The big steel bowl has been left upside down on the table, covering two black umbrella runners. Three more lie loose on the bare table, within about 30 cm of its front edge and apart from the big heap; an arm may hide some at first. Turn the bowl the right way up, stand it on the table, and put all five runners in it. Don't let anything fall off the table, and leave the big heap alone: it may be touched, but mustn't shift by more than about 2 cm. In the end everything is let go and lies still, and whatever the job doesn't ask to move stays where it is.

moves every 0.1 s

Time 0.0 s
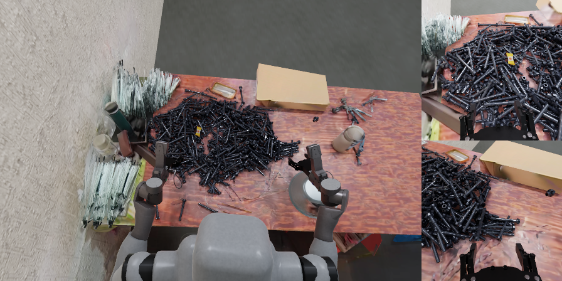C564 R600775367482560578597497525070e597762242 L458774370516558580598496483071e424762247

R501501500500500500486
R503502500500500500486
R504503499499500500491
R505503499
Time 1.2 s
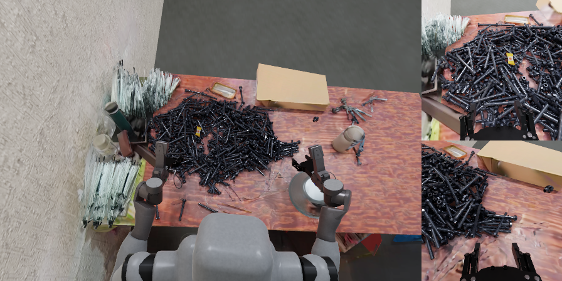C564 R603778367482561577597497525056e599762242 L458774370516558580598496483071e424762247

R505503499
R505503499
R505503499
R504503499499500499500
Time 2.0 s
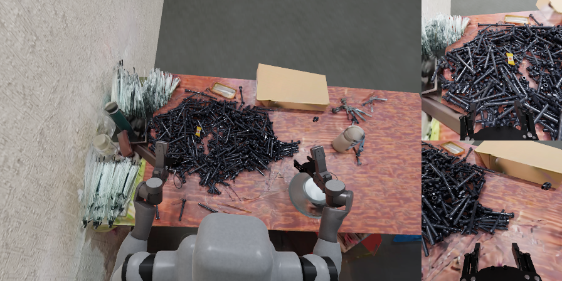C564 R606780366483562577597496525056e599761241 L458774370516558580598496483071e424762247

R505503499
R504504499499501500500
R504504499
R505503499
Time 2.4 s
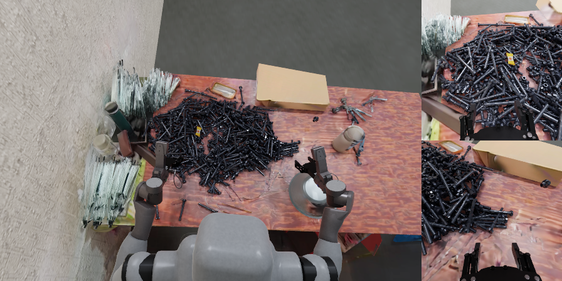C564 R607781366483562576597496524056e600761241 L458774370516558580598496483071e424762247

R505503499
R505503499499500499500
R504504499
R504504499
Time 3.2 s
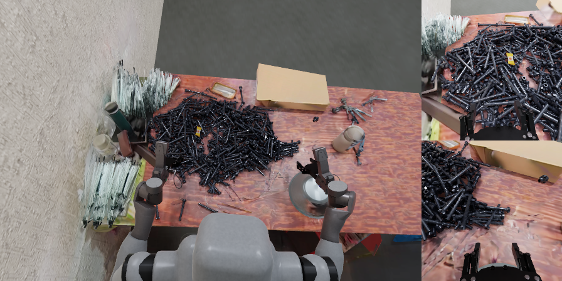C564 R610783365484563576597496524056e601761241 L458774370516558580598496483071e424762247

R505503499499501499500
R505503499
R505503499
R504504499499500500500
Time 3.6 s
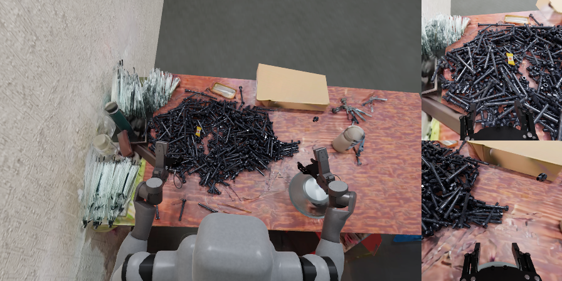C564 R611784365485564575597495523056e601760241 L458774370516558580598496483071e424762247

R505504498498501500500
R505503499
R505502499
R505502499499501500500
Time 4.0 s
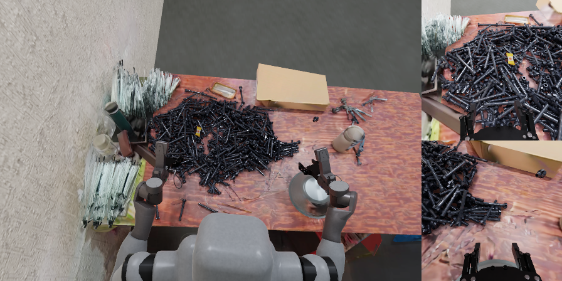C564 R612785364486566574597496523056e602760241 L458774370516558580598496483071e424762247

R505503499
R504504499498501499500
R505503499
R504502499498501500500
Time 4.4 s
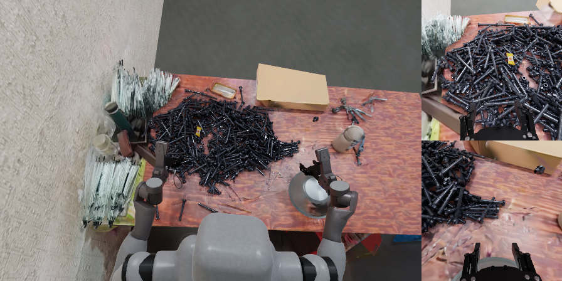C564 R614787364487567573598496522056e602760241 L458774370516558580598496483071e424762247

R504503499
R504502499498502500500
R504503499498502500500
R503502499498501499500
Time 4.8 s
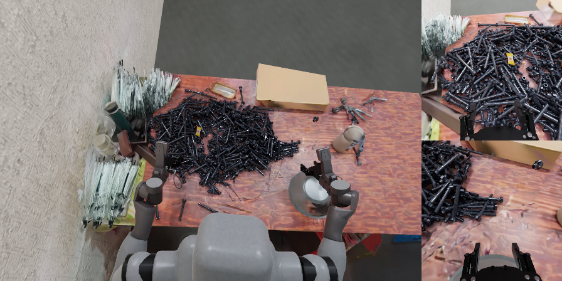C564 R615788363488569571598497520056e603760241 L458774370516558580598496483071e424762247

R502502499
hold
hold
hold
R502502499498501500500
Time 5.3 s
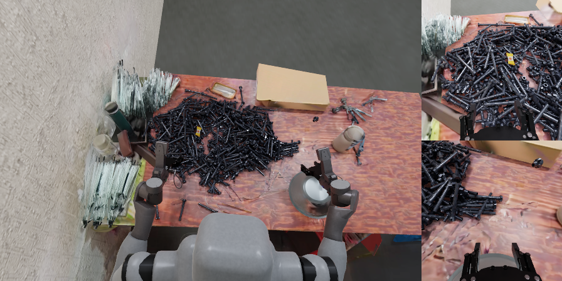C564 R616788363489570570598497519056e603759242 L458774370516558580598496483071e424762247

R503502498497502500500
R503501499497502500500
R502501499497502500500
R502501498497502500500
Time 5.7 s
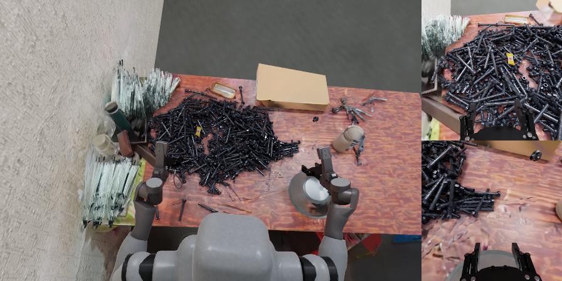C564 R617789362491574567599498516056e604759243 L458774370516558580598496483071e424762247

R503502497496502500500
R503501497496503500500
R502500498496503500500
R501499497495503500500
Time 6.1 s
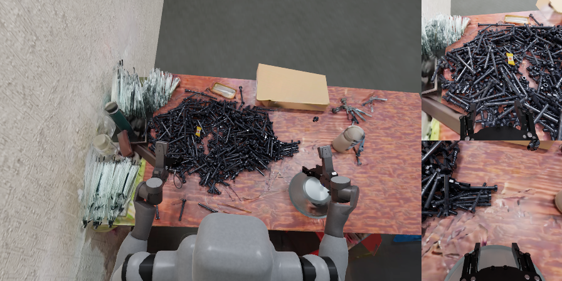C564 R618790360493578562599499511056e605759245 L458774370516558580598496483071e424762247

R502498497494503500500
R500498499497501500500
R500498501
hold
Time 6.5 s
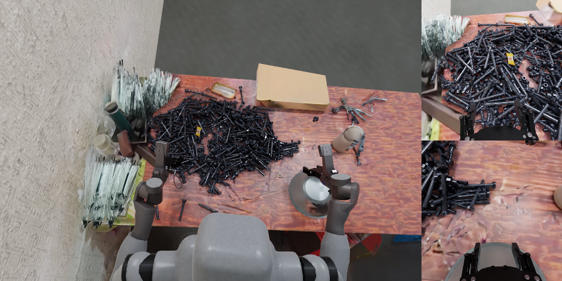C564 R618789359494581559600500510056e607758246 L458774370516558580598496483071e424762247

hold
R500500491
R500500483
R500500479
R500501478
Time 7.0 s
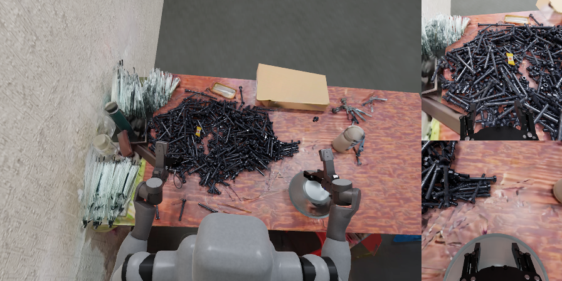C564 R618789353494580559599500510056e606757240 L458774370516558580598496483071e424762247

R500501477
R501501476
R501501477
R501501477
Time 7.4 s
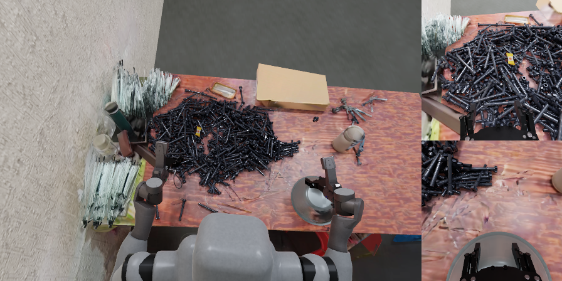C564 R618789345494580559599500510056e604757232 L458774370516558580598496483071e424762247

R500502479
R500502481
R500501484
R500501491
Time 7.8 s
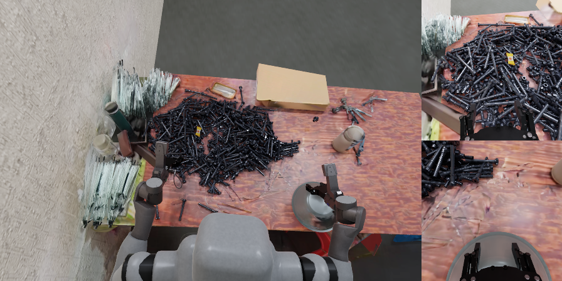C564 R618789338494580559599500510056e602756225 L458774370516558580598496483071e424762247

R500501493
R500501492e492502494
R500501491e492502494
R500501492
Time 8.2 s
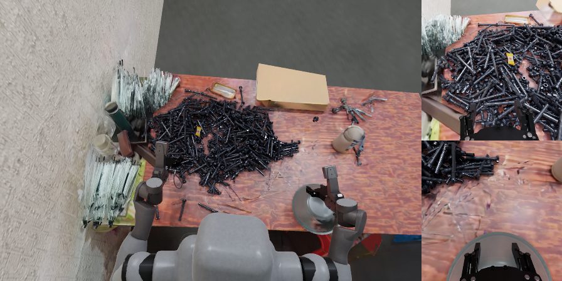C564 R618789336494580559599500510056e600756224 L458774370516558580598496483071e424762247

R500501492
R500501492
R500501494
R500501496
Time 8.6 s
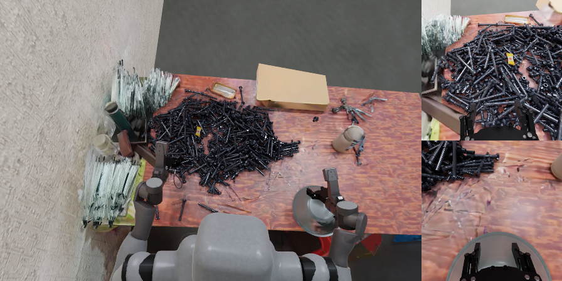C564 R618789334494580559599500510056e599755221 L458774370516558580598496483071e424762247

R500501498
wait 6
R500501496
R500501492
R503485489505502506500
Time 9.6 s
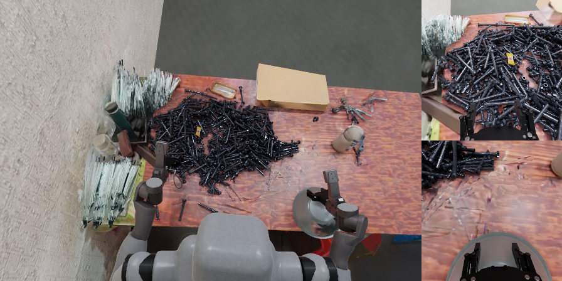C564 R618789331492580560599502510056e598755219 L458774370516558580598496483071e424762247

R507468486510503512500
R513463483511505513500
R513466481510506513500
R511472480509507513500
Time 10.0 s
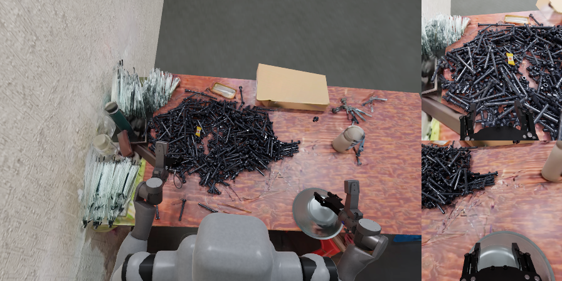C564 R620775324481567572598521505056e591755214 L458774370516558580598496483071e424762247

R511476479509507514500
R509481478508507515500e487493483
R510486476506507515500e489490480
R509492473505507515500
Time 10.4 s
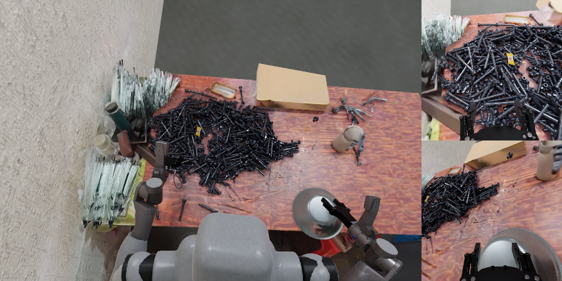C564 R622768315474552581590543501056e584753208 L458774370516558580598496483071e424762247

R508493474505508516500
R507496475505508516500e483491484
R506498476505508516500e485488482
R506504474504509517500
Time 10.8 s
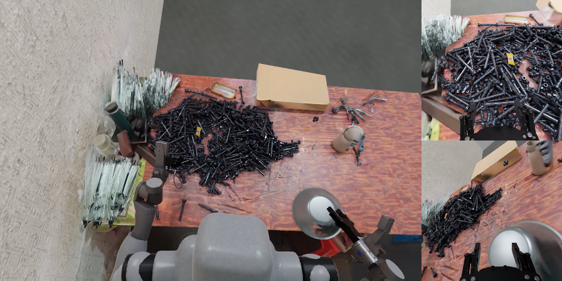C564 R623766305472538588577564497056e577750202 L458774370516558580598496483071e424762247

R505505474504509517500
R503507476504509517500e483489487
R503509477504509517500e485487485
R500515476503508517500
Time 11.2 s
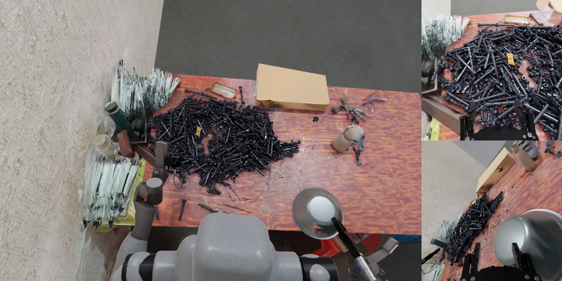C564 R624768295476524594558581494056e569747198 L458774370516558580598496483071e424762247

R499515478504509517500
R498516481504509517500
R498517482504509517500e488488490
R497518482504509517500e490486488
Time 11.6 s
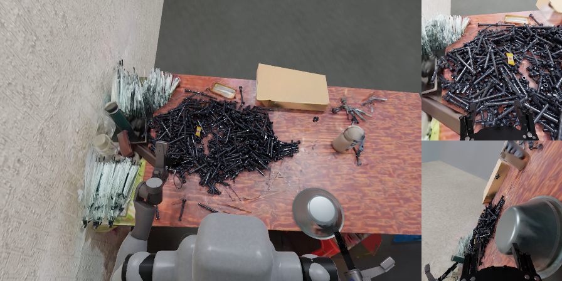C564 R623773287484512598536593494056e562744197 L458774370516558580598496483071e424762247

R495523479502509517500
R495520483503509516500
R495516487503507513500e496488491
R496514489502506510500e502486488
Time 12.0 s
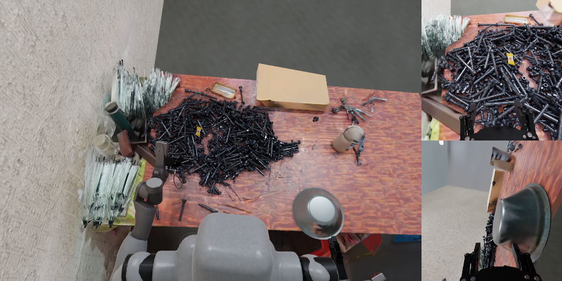C564 R621780280495504600515599497056e558740194 L458774370516558580598496483071e424762247

R497510493500503506500
R497507495500502505500
R498506496501502505500
R497508495501502505500e507490491
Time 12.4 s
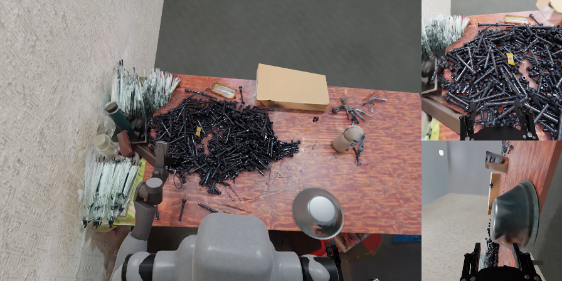C564 R621783278499502600507600498056e558738192 L458774370516558580598496483071e424762247

R498505497501502504500e510487489
R496507496499501504500
R497506497500502504500
R498506497501502504500e508491494
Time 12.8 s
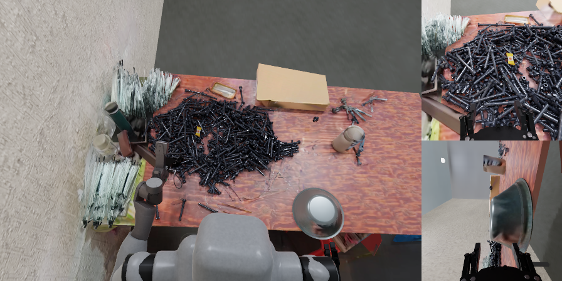C564 R620785276502501600502600499056e560735190 L458774370516558580598496483071e424762247

R498505498501502503500e513489491
R497504499
R498502500
hold
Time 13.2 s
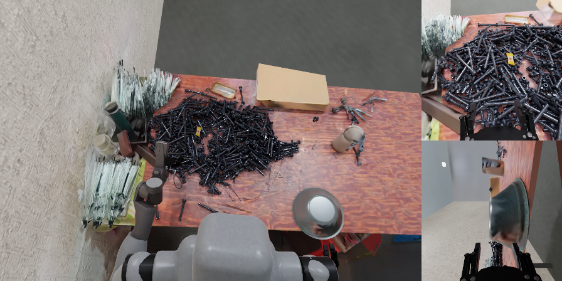C564 R619786275503501600500600499056e563732188 L458774370516558580598496483071e424762247

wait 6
R501514504
R503527506
R502519505e521504502
R501514510e521501500
